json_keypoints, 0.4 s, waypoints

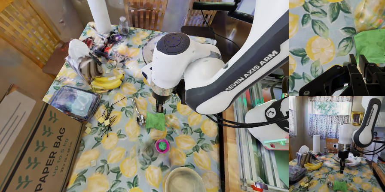R 423 -12 91, -1 0 -100, -8 100 0, 12. Camera 441 230 638, 9 -44 -89, -98 -20 1
{"arm": {"points": [423.6, -11.5, 211.5, 424.1, -27.9, 91.5, 421.6, 4.3, 91.5]}}

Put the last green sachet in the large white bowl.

{"arm": {"points": [423.1, 21.4, 183.4, 427.4, -27.8, 64.6, 418.6, 64.3, 62.2]}}
